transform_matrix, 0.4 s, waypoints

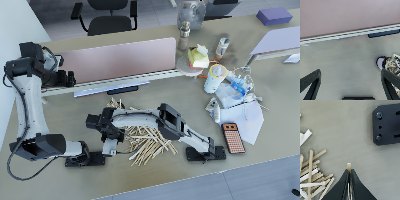R 60 152 68, -15 8 -99, 10 99 6, 5. L 271 355 312, 47 1 -88, -1 -100 -1, 98. Camera -200 -24 896, 52 -1 -85, -4 -100 -1
right matrix: -0.983 0.104 -0.152 0.060 0.094 0.993 0.076 0.152 0.159 0.060 -0.985 0.068; gripper: 0.005
left matrix: 0.883 -0.005 0.470 0.271 -0.011 -1.000 0.010 0.355 0.470 -0.014 -0.883 0.312; gripper: 0.098

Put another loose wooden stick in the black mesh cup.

right matrix: -0.869 0.418 -0.265 0.075 0.305 0.874 0.378 0.182 0.389 0.247 -0.887 0.157; gripper: 0.000
left matrix: 0.883 -0.006 0.470 0.271 -0.012 -1.000 0.010 0.355 0.470 -0.014 -0.883 0.312
